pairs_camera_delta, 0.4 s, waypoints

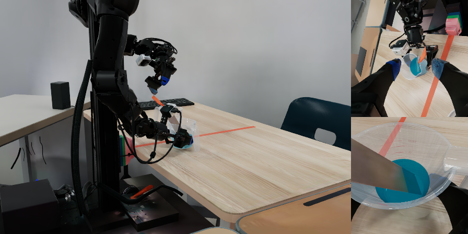R 25 71 1220, 70 21 68, 66 17 -73, 82. L -59 -100 1244, -7 74 -67, -59 51 63, 51. Camera 387, 0 -97 -24

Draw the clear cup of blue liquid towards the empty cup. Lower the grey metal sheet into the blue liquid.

R: position x=+0 y=+0 z=+0 grip=-5 | L: position x=+2 y=-5 z=+3 rotation rx=+0.2 ry=-0.8 rz=-0.6 grip=+1
